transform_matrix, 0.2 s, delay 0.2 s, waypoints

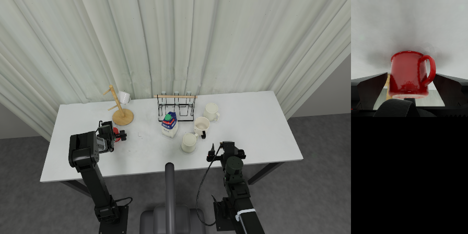R 272 -251 243, 94 0 -34, 0 100 0, 83. L 447 335 37, 64 10 -76, -16 99 -1, 83. Camera -100 -9 1111, 53 -3 -85, -4 -100 1
right matrix: -0.340 -0.004 0.941 0.272 -0.003 1.000 0.003 -0.251 -0.941 -0.002 -0.340 0.243; gripper: 0.083
left matrix: -0.752 -0.162 0.639 0.447 -0.128 0.987 0.100 0.335 -0.647 -0.006 -0.762 0.037; gripper: 0.083

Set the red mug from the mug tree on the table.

right matrix: -0.341 -0.007 0.940 0.273 -0.001 1.000 0.007 -0.250 -0.940 0.001 -0.341 0.242; gripper: 0.084
left matrix: -0.750 -0.162 0.642 0.426 -0.127 0.987 0.101 0.332 -0.649 -0.006 -0.760 0.065; gripper: 0.084
